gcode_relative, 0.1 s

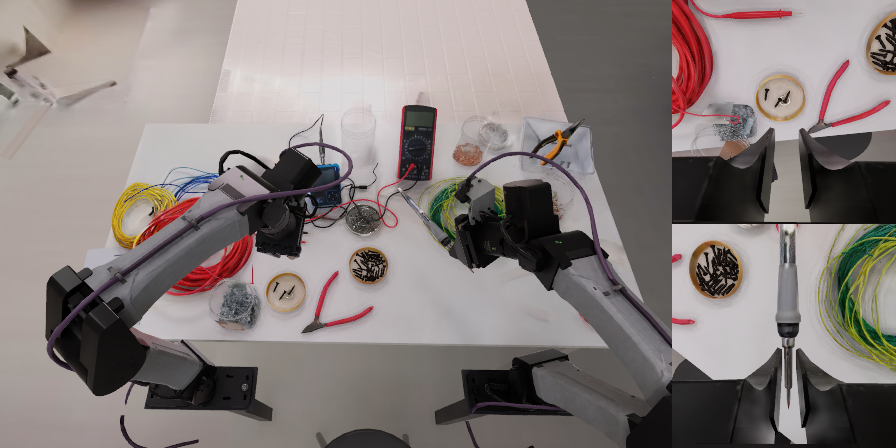R 250 -193 117, 49 49 -72, 58 -80 -15, 13. L 228 143 146, 29 -4 -96, -15 -99 0, 23. Camera -99 26 843, 49 3 -87, 2 -100 -2

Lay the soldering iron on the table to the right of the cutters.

T1 G91 G1 X-7.7 Y-4.9 Z-0.5 A-0.1 B-0.2 C3.5 S0.4
T2 G91 G1 X0.0 Y0.0 Z0.0 A0.0 B0.0 C0.0 S22.8
